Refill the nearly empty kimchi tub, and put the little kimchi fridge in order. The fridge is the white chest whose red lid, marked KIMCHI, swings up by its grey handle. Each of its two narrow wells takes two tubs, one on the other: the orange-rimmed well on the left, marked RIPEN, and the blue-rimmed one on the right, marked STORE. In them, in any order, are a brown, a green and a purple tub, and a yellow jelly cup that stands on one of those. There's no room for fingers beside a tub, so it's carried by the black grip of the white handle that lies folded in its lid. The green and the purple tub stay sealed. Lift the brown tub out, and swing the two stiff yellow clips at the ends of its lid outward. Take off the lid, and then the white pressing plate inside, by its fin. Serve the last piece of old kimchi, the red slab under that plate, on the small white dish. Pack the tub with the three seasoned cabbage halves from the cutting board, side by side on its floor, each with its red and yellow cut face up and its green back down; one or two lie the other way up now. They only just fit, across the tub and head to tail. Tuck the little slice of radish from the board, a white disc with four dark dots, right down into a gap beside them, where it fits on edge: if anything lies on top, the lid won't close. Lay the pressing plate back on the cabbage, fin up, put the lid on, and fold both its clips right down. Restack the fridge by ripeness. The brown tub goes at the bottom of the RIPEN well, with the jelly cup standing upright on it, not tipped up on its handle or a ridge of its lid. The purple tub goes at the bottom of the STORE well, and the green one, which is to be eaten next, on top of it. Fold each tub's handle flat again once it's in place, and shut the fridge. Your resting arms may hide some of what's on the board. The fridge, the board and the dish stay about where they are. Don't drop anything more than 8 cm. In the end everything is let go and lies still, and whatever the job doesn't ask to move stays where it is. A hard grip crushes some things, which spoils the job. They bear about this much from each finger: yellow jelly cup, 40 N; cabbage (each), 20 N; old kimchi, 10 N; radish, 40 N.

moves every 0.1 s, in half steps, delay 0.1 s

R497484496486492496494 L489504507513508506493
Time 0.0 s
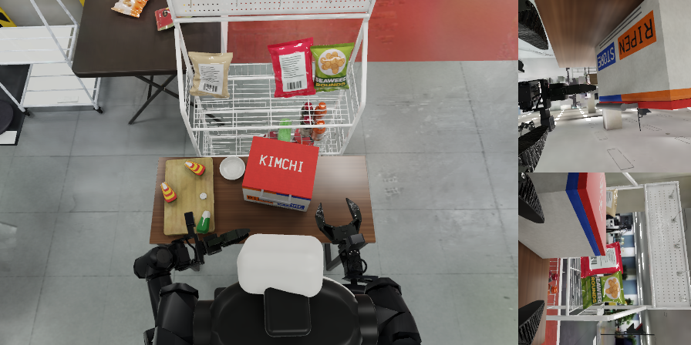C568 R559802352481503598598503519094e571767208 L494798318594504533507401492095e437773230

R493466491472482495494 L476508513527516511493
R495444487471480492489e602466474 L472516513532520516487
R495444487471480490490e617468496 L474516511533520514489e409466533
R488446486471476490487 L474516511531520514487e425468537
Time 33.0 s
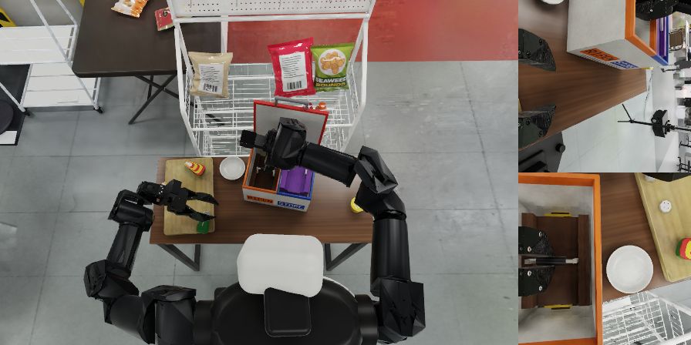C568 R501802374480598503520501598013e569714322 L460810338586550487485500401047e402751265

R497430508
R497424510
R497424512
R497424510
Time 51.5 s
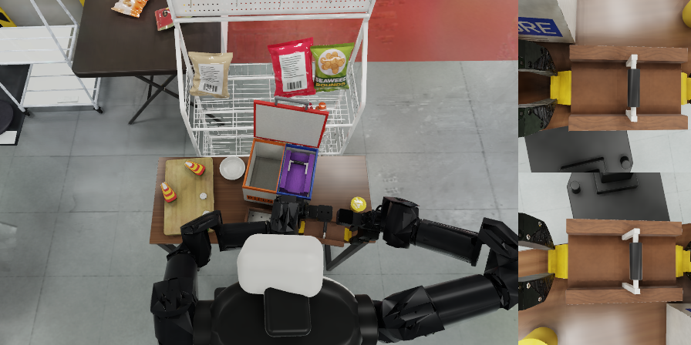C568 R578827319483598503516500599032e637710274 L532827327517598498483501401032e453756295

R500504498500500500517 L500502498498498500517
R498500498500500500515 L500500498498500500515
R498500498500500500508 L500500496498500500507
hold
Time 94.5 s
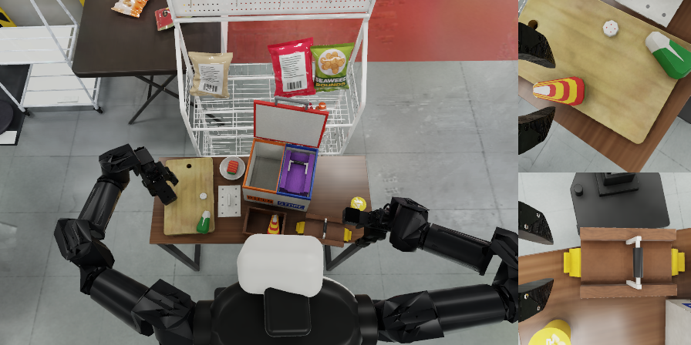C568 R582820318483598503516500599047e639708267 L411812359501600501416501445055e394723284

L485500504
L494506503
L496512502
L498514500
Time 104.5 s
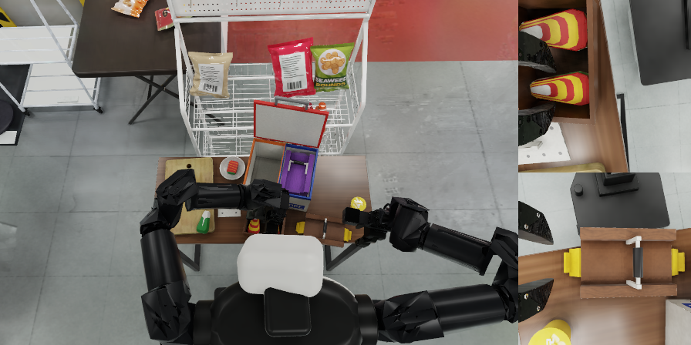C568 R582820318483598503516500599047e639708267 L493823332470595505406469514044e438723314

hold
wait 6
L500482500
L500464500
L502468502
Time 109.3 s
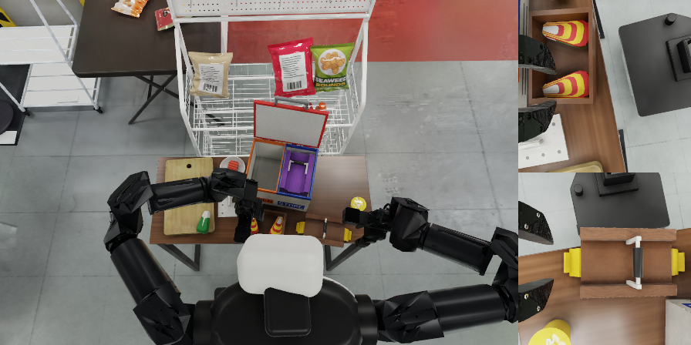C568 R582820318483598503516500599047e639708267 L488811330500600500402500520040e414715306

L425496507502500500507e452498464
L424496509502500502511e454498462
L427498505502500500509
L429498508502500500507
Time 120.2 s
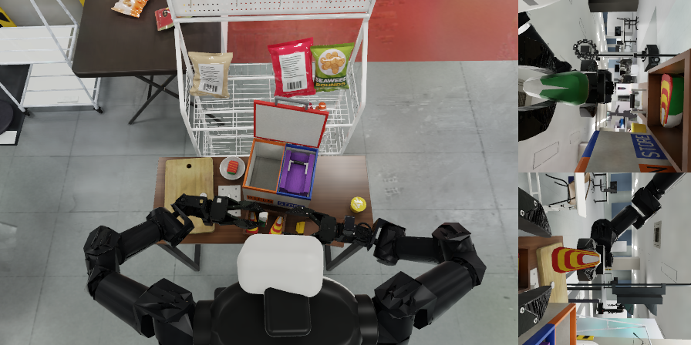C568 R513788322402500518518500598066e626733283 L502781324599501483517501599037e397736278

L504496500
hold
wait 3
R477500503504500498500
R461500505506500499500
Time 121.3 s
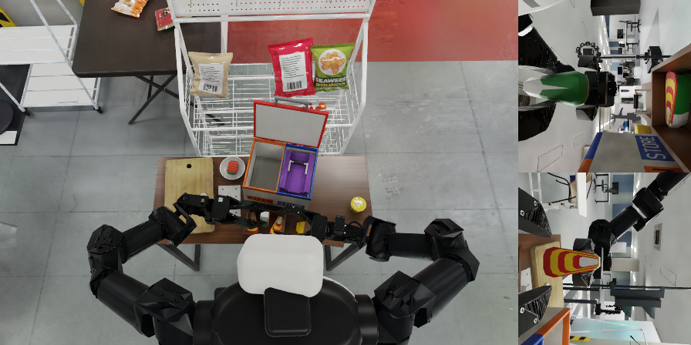C568 R506788323402499517517497598066e622735286 L503781324598499482518500598037e398737279

R477498503
R485498504
R488498503
R486498502
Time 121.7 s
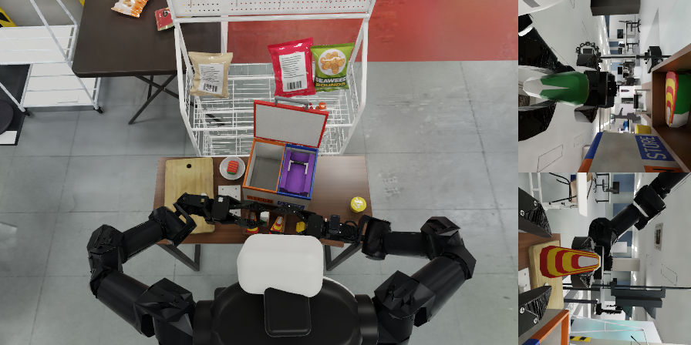C568 R502788323402500517517497598066e621736288 L503781324598499482518500598037e398737279

R485498504
R485498504
R490498503
R496498502502500498495
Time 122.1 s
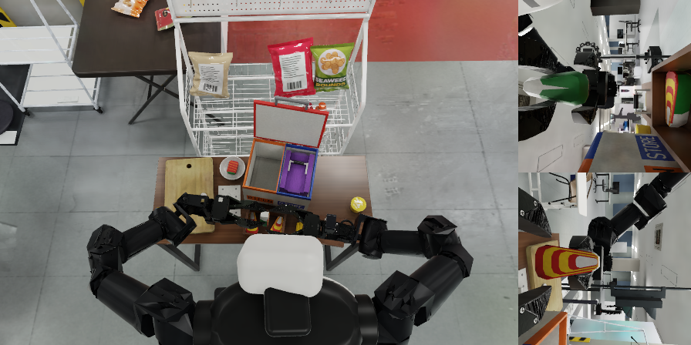C568 R500788324401500517517497598066e619737289 L503781324598499482518500598037e398737279

R498498502500502498495
R500498502500500500495
R500498500500500500491
R500500502500500500491
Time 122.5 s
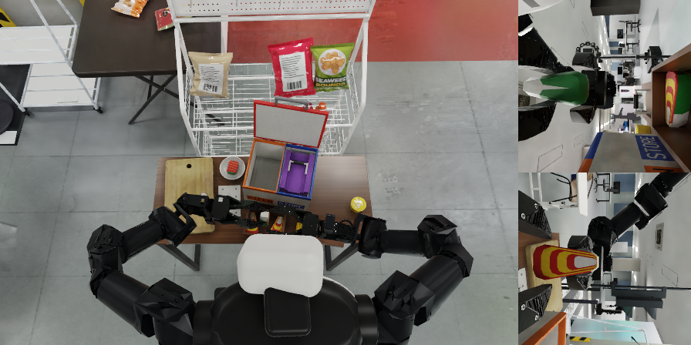C568 R499788324402500518518496598061e619737289 L503781324598499482518500598037e398737279

R500500500500500500491
R502500500500500500491
R500500500500500500491
R500500500500500500491
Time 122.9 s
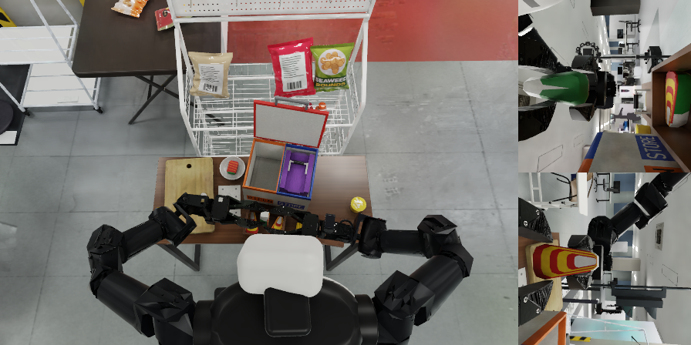C568 R499788324402500518518497598051e619737289 L503781324598499482518500598037e398737279

R500500500500500500492
R500500500500500500495
hold
hold
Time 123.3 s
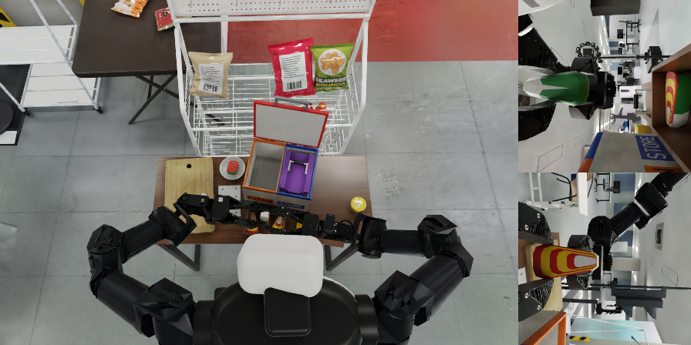C568 R499788324402500518518496598046e619737289 L503781324598499482518500598037e398737279

R500500500500500500506
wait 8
L500500500500500500520
L500500500500500500520
L500500500500500500515
L500500500500500500507
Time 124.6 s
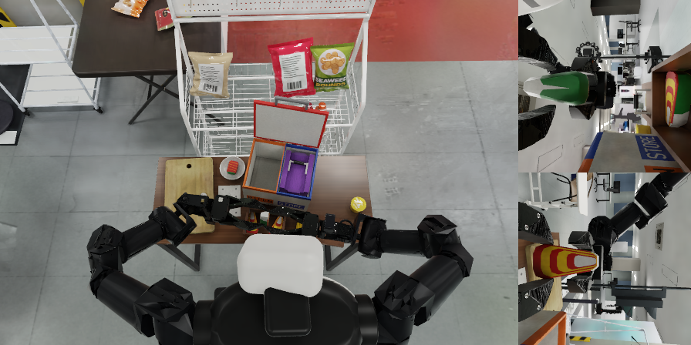C568 R499788324402500518518497598046e619737289 L503781324598499482518500598051e398737279

hold
hold
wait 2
L471502507500498502500
L440504513498496504500
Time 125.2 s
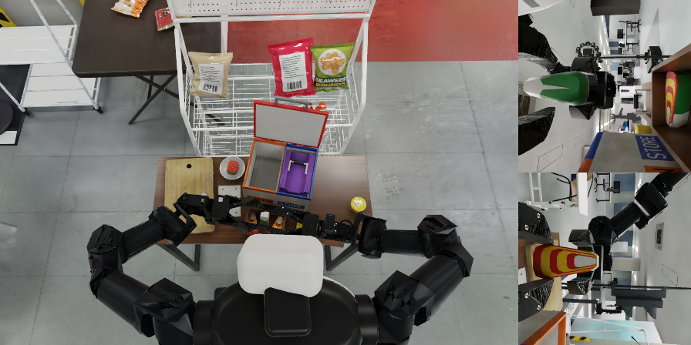C568 R499788324402500518518497598046e619737289 L503780324598499482518500598055e397736279

L423506519498494504500
L452504512
R500506502507492489500 L466512516491488511500
R502514504515482478500 L461518520481480520500
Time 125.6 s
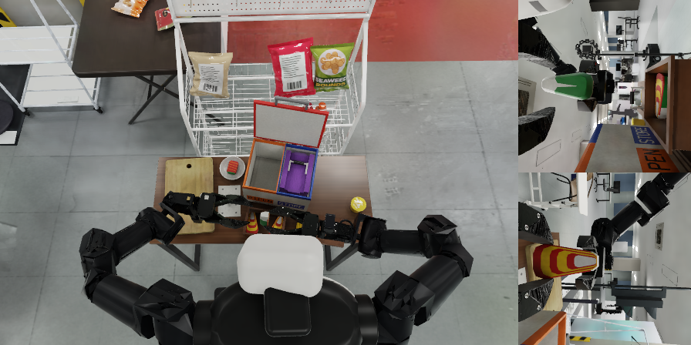C568 R499789324401502516516495599046e619736289 L492782327599502486514504599055e394733276

R501508510519478476500 L457520521481476526500
R501508510519478476500 L466520518481476524500
R501508508517480476500 L468518516481478524496
R501508508517480474500 L468520516479478524500
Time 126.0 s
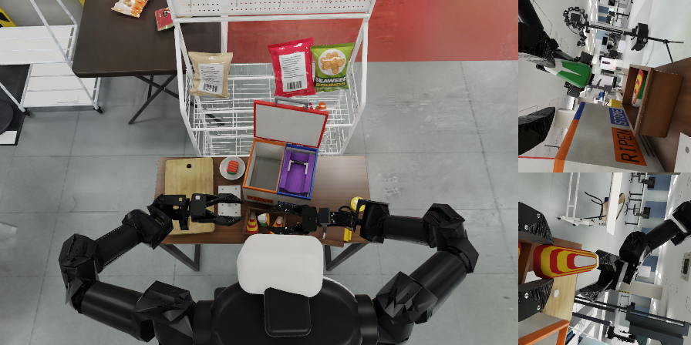C568 R500792325402519502499482598046e620729293 L484786332598518502495519598055e387725270

R499508508519478476500 L470516518481476522500
R499506508519478476500 L470518518481476524500
R499510508517478474500 L470518518479478524500
R497508508517478476500 L469514520481478522500
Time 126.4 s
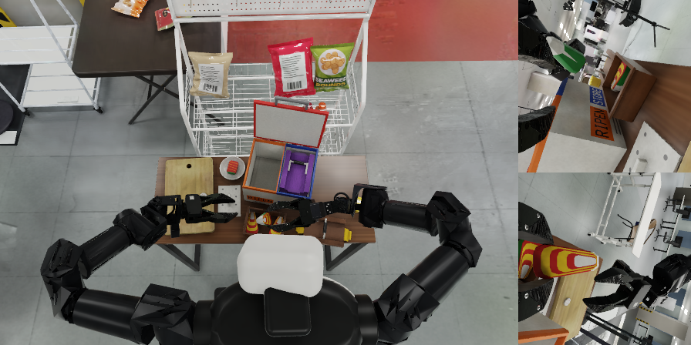C568 R500796326408538491479472594046e619722298 L478791336592537515473531591052e383718265

R497508508519478476500e488478519 L471514521481476522500
R499510506517478476500e488480519 L471516521481476524500
R495504507517480478500 L471514521481478522495
R495504507519478476500 L471514521481478522495
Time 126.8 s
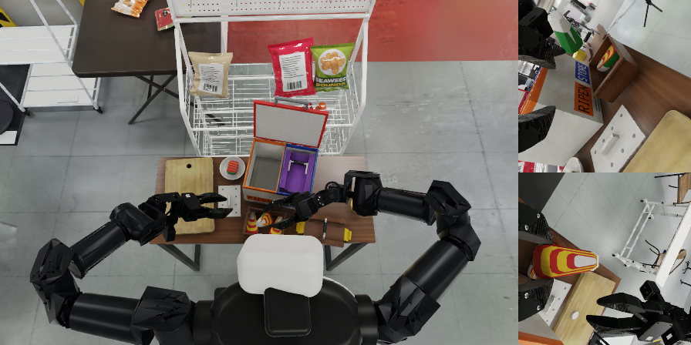C568 R501799327419556482459467585046e616717302 L471796340580555523452537579052e382714263

R497506508519478476500 L471516521481476524495
R497510508517478476500 L473514521481476522500
R499512506517478474500 L476512519481478522500
R499510506517478474500 L473514521481478522500
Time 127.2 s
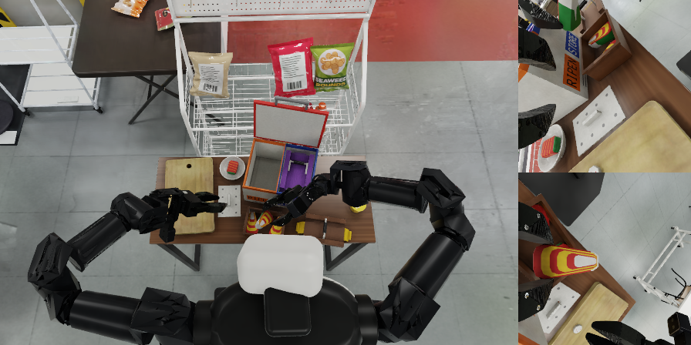C568 R501802329434572479440466572046e610711308 L465800344564571527432538563047e383712266

R500510504517478476500 L475514523481478522500
R499512506517478476500 L473518521481478522500
R500512504517478476500 L475516521481478522500
R499510506517478476500 L473516521479476522500
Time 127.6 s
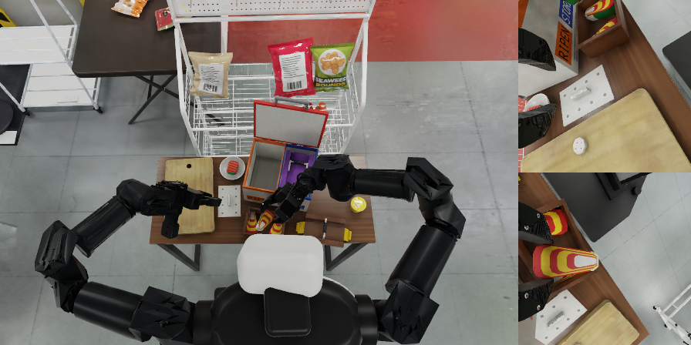C568 R501805330452586480423471557046e602706314 L458804348546585525416532544047e386712274

R501512506517478474500 L475516523479476522500
R501512506517478474500e451488520 L473518521481478522500e530518548
R501512506517478474500e451490518 L474520519481478522500e533518546
R496510503517480476500 L476522517479476522500
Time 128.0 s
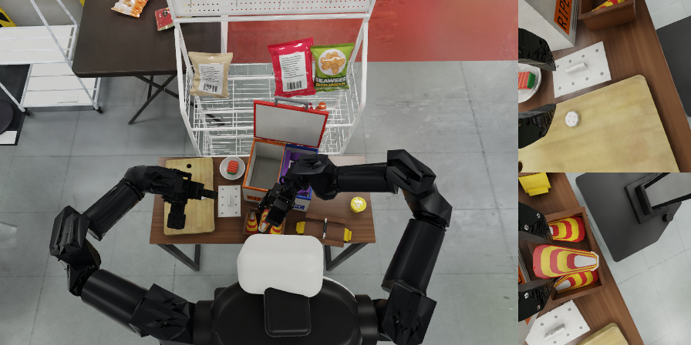C568 R503808332473595485411481540046e592702318 L452808353526595519405522524047e391714284

R497510506517478476500 L476520517479476522500
R502514504517478476500 L476520517479478522500
R501512506515482480500 L478524515482482518500
R502508504510488485500 L485524510486486514500
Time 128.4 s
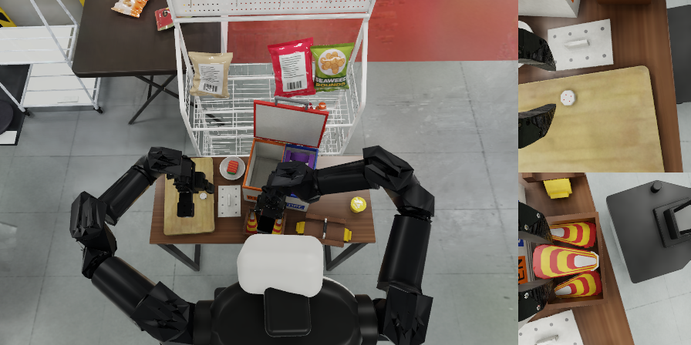C568 R502810333492599495403493524046e580699321 L446812356508599507400508505047e399716293

R501506506507492489500e481512504 L487520507491488511500
R501504506505492491500e490516503 L491518507493492509500
R496504500502496496500 L491512505495494505500
R496502500 L498512500
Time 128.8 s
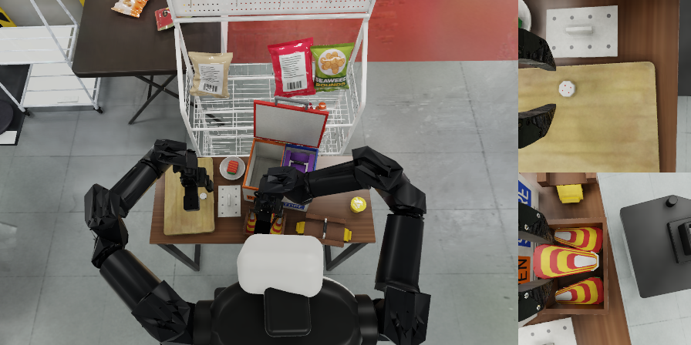C568 R503811334500600499402500518046e576700322 L444816358501600501400501497047e405718298

L496514500
R498500496 L498518498
R498500496e508520499 L498518498
Re510522499 L498514498
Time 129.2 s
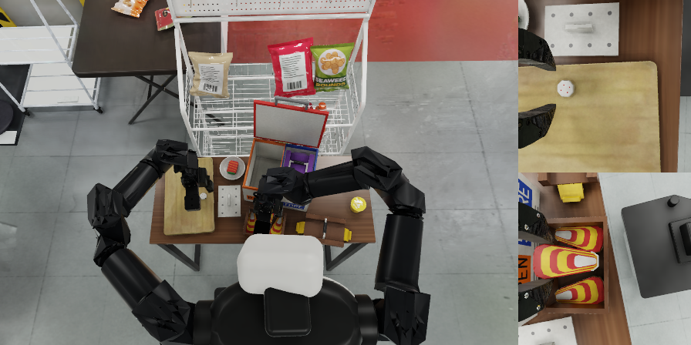C568 R503811334500600500401500517046e576700322 L443818358500600501400500496047e406718299

R497502496 L498508498
L498504498
hold
hold
hold
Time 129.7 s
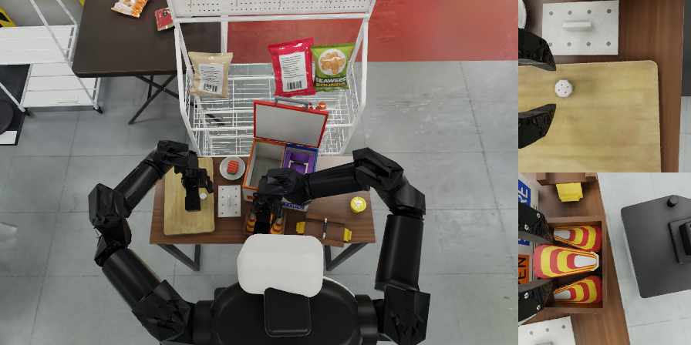C568 R503811333500600500402500517046e577702322 L443819358500600500400500496047e406719299

hold
hold
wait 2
R496512503
R491524505
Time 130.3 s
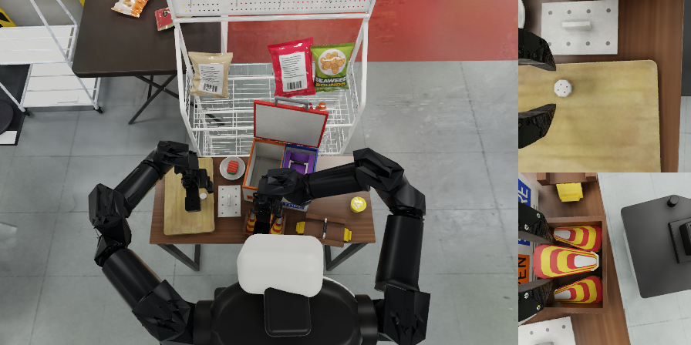C568 R502812334500600500402500517046e577703322 L443820358500600500400500496047e406719299

R494532503
R500532500
R502532500e498538498
R500532500e500542496
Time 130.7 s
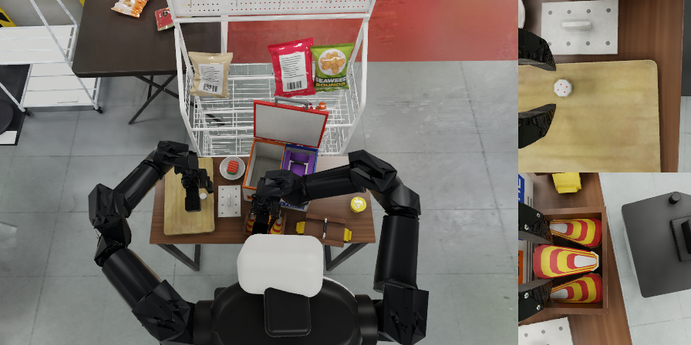C568 R501817334500600500401500517046e575707322 L443820358500600500400500496047e406719299

R498520496
R500514498
R500516502
R500518502
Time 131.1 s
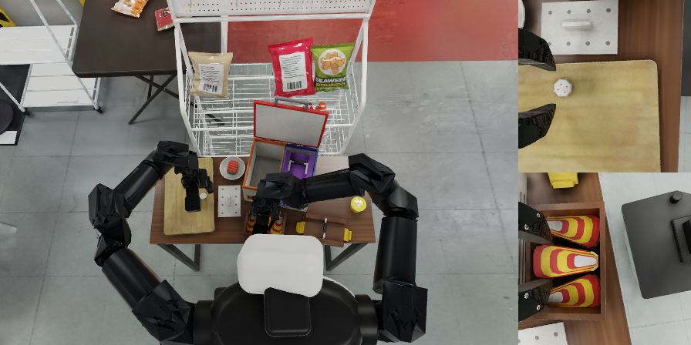C568 R501821334500600500402500517046e575712322 L443820358500600500400500496047e406719299

R500514498e502526496
R502512500e505528495
R498514498
R500516500
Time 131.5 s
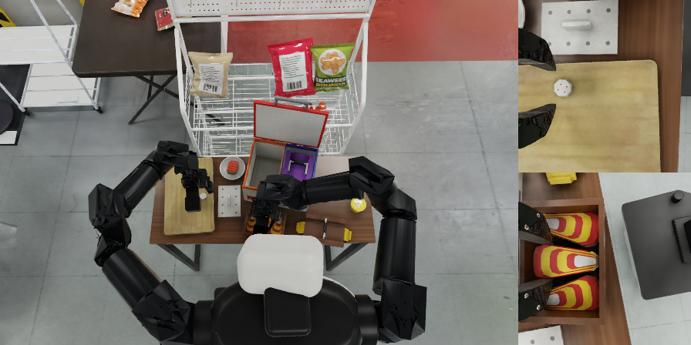C568 R501824334500600500402500517046e575715321 L443820358500600500400500496047e406719299

R500514500
R500508498500498498514
R500504500500498498506e500512498
Re502512496
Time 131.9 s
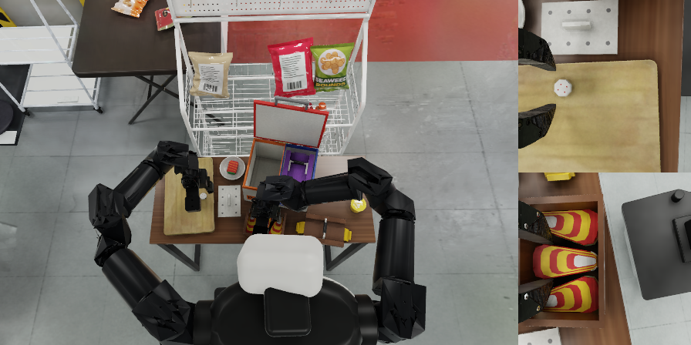C568 R501826334501600500401501517050e575717321 L443820358500600500400500496047e406719299

hold
hold
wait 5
L500500496500504502500
L499502492500508502500
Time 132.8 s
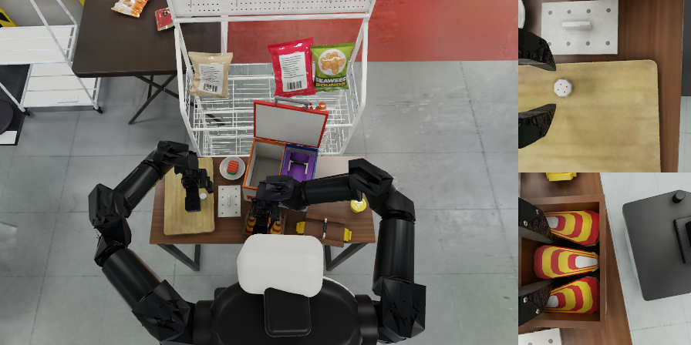C568 R501826334501600500401501517052e575718321 L443820358500600500400500496047e406719299

L499508494500506500500
L500512498
L500512498
L500514500
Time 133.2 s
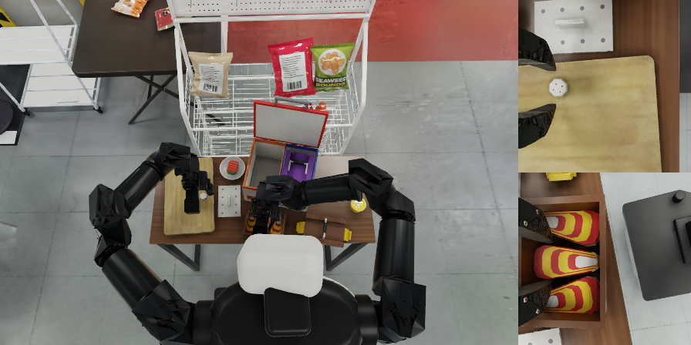C568 R501826335501600500401501517052e575718321 L443822357500600500400500499047e406720299

L500514500
L500512500
L500506500498502500494
L502502500500502500494
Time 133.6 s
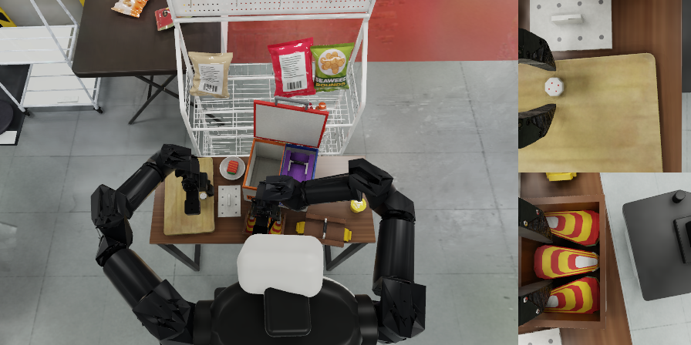C568 R501826335501600500401501517052e575718321 L443824357500600500400500499046e407720299

L502500502500500500488
L500498502500500500488
L500498500500500500488
L502498500500500500488
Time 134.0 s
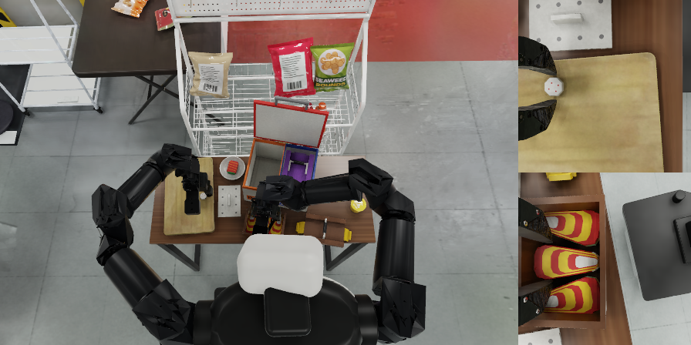C568 R501826335501600500401501517052e575718321 L443824357500600500400500500034e407721300

L500500500500500500488
L500500502500500500488
L500500502500500500488
L500500500500500500488
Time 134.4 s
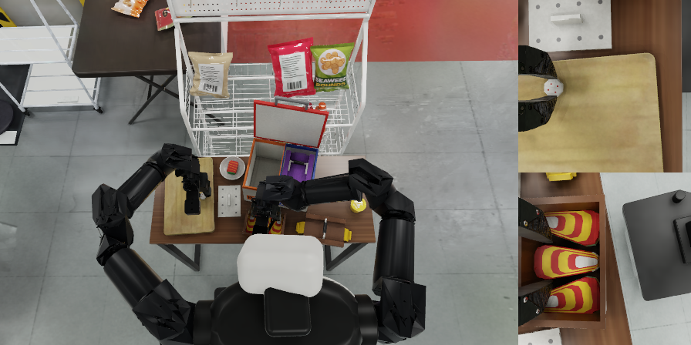C568 R501826335501600500401501517052e575718321 L443824357500600500400500500024e407721300

L500500500500500500494
L500500500500500500494
L500500500500500500494
L500500500500500500504
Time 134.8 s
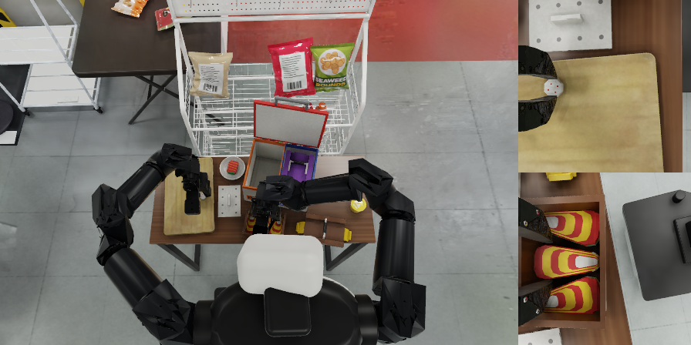C568 R501826335501600500401501517052e575718321 L443824357500600500400500500024e407720300

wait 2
R500482498 L506468497496496498500
R500464498 L511438493493494495500
R500438502 L519444494489490489500
R497424508 L524468489484486484500
R497432508e522482499 L518482486484486486500
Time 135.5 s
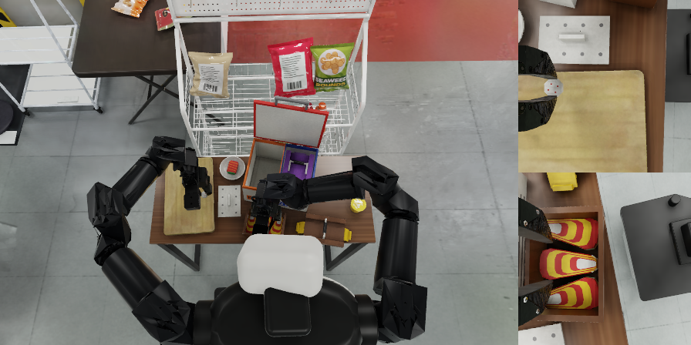C568 R502818333501600499401501517052e577715321 L446815355506600493400506494024e407718300

R496434503502500500495e520488498 L518486488485488488500
R492430497500502502495 L520488488485488488500
R488422497502500502494 L522488487485486488500
R494446503 L511492491491492493500
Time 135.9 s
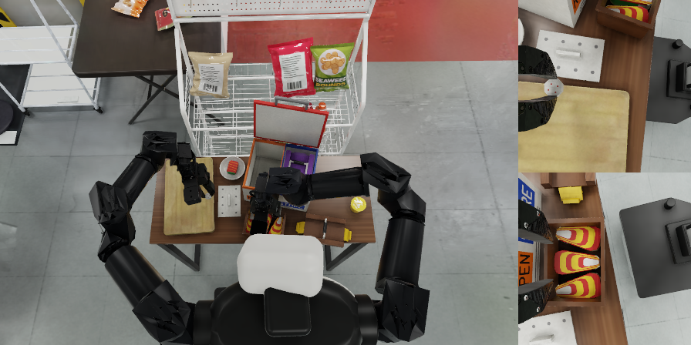C568 R501805333501600499401501517049e580710321 L451812352517597483402514483024e409718302

R492448501502500502491 L511494489489492493500
R492434497500500500492 L518490486485488488500
R488420499502500500494 L520490484483488488500
R490448501e504490500 L511496489491492493500
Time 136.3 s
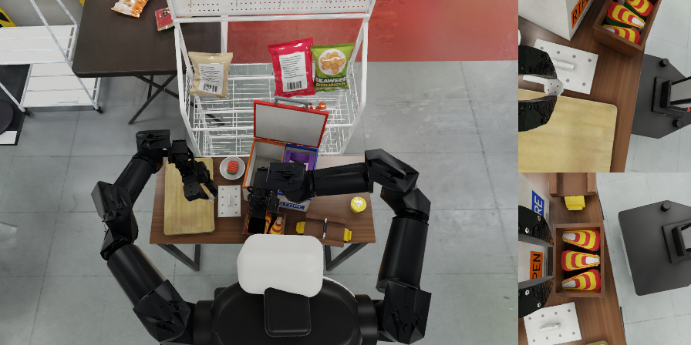C568 R499793331501600499401501517041e581706321 L454809350526594476405519474024e411719303

R486450496502500502491e502494500 L515494490491492493500
R484440486500500502495 L518488486485488488500
R478426485502500500492 L518488484483488488500
R485450492504500500495 L511496489491492493500
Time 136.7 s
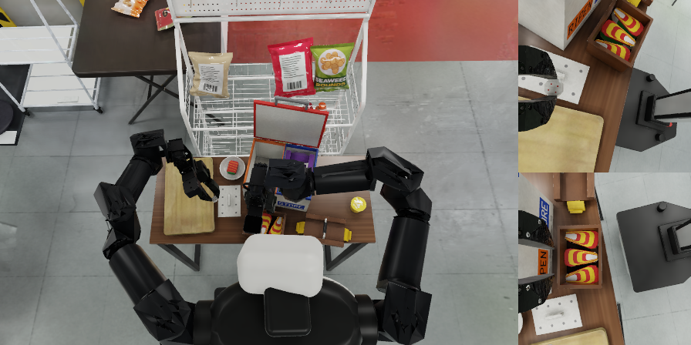C568 R497782329501600499402501517035e581702321 L457807348534589470409523465024e412721303

R483452490504500502491 L518494488489490491500
R480442483502500500491 L524486483482484486500
R477446487502498500492 L516490486483488488500
R488472497502498500495 L520490484482486486500
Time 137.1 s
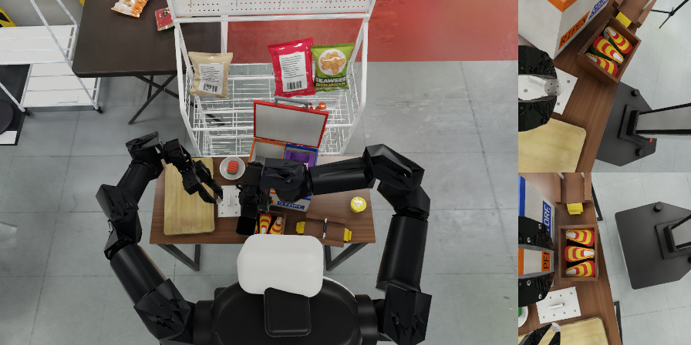C568 R493772326501600499402501517026e579698322 L461804345544582465415527456024e412723302

R500490502 L531484480478482481500
R502494504e500480498 L531482476476480481500
R502494504e500478498 L529482475474480481500
R503496506 L529480475474480481500
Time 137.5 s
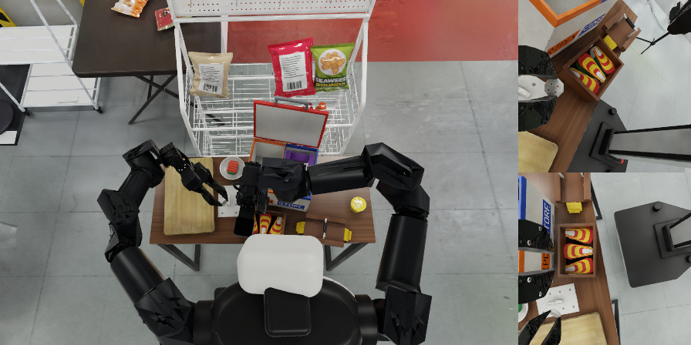C568 R492770325500600499401500517023e577696322 L468800341560569460425530441024e411727300

R502498502 L531482476474480479500
L529480475476480479500
L529482475474480481500
L529478477474480481500
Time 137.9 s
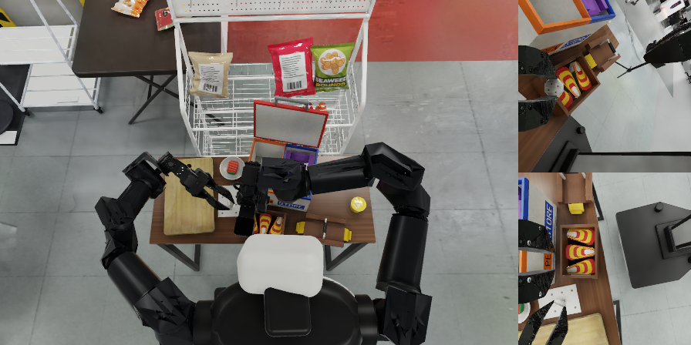C568 R492770326501600500401501517023e577695322 L475794337577549459441527424024e407730295

L531480478476480481500
Re500486498 L531480478476478479500e474518463
Re500484498 L529480475474480479500e477520461
L529478475474480479500
